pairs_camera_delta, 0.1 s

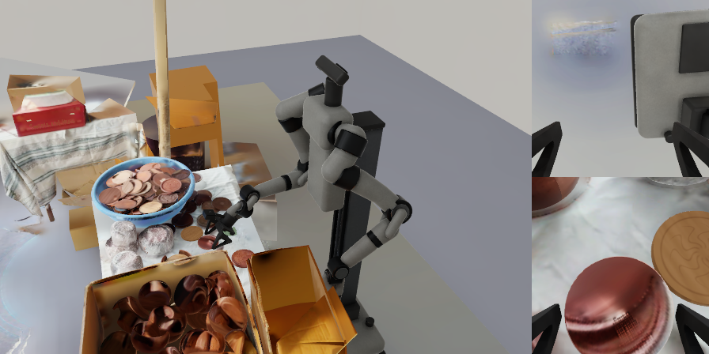R -216 247 1841, -65 74 16, -40 -51 76, 89. L 233 526 1751, -9 83 55, -24 -55 80, 89. Base. Camera 1256, 0 -83 -56

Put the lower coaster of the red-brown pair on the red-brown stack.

R: position x=-1 y=+0 z=+0 rotation rx=+0.2 ry=-0.1 rz=+0.2 grip=-5 | L: position x=+0 y=+0 z=+0 rotation rx=+0.0 ry=-0.1 rz=+0.0 | base forward=+0 left=+0 turn_left=+0.0
